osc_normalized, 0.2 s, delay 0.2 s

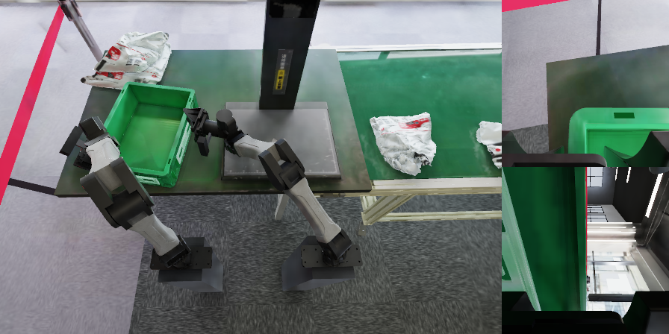R 519 258 113, 26 97 -1, 1 1 100, 41. L 301 540 81, 11 69 -72, 99 -17 -1, 52. Camera -140 34 914, 47 -2 -88, -2 -100 1

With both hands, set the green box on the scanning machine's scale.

[-0.003, 0.003, 0.003, -0.001, -0.001, 0.005, -0.07, 0.000, 0.000, 0.000, 0.000, 0.000, 0.000, -0.37]
